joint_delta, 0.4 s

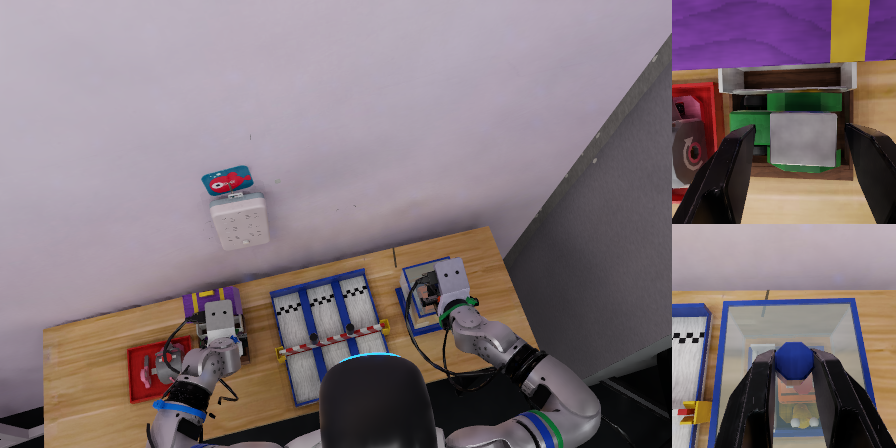R joints -29 -65 42 -14 82 23 -31, 334 -164 147, 75 15 -65, 21 -98 1, 20. L joints -20 49 -24 2 -82 47 42, 269 252 67, 44 18 -88, 14 -98 -13, 53. Camera -32 31 1159, 44 -1 -90, -5 -100 -1

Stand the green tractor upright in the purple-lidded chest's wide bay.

R513529513530467473512480 L500499500499500500501499
